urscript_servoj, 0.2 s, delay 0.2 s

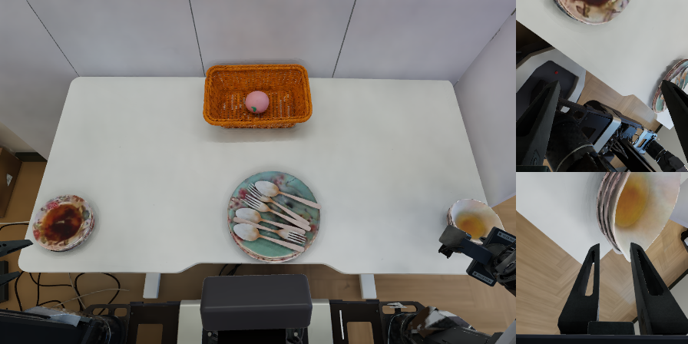R joints -47 81 -21 1 8 -105, 172 -483 115, 47 -26 -84, 73 -42 54, 26. L joints 73 103 -56 60 -35 28, 141 475 154, 47 -40 -79, 60 -51 62, 85. Camera 2 -2 856, 43 -1 -90, -1 -100 0
servoj([-0.8198, 1.4068, -0.3693, 0.0197, 0.1465, -1.8367]) # right
rq_move(187) # right
servoj([1.2717, 1.8008, -0.9849, 1.0522, -0.6045, 0.4887]) # left
rq_move(32) # left

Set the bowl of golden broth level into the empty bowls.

servoj([-0.9818, 1.2029, -0.4701, 0.3250, 0.2197, -1.9601]) # right
rq_move(33) # right
rq_move(31) # left
